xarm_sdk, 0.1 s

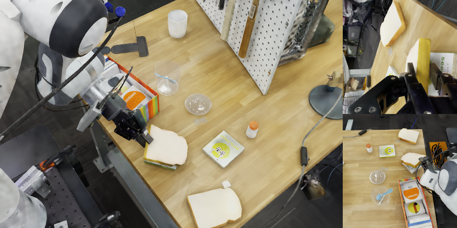R 397 12 84, 24 -83 -50, -35 40 -85, 27. Camera 147 -454 944, 35 47 -81, 81 -59 0
arm.set_servo_cartesian([396.5, 11.7, 83.7, -120.4, -11.4, -157.5])
arm.set_gripper_position(257)

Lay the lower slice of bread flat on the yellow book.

arm.set_servo_cartesian([395.2, 6.0, 82.1, -118.3, -12.0, -158.0])
arm.set_gripper_position(446)
